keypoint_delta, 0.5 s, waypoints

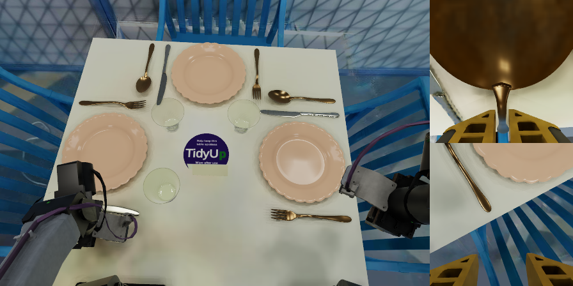R 316 537 91, 6 98 16, 48 -17 86, 34. L -312 671 62, -40 92 -3, -5 -5 -100, 6. Camera 698, 0 92 38, 100 0 0

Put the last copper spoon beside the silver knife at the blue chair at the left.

R499500500502499505498500497 L499505502500501517500499506
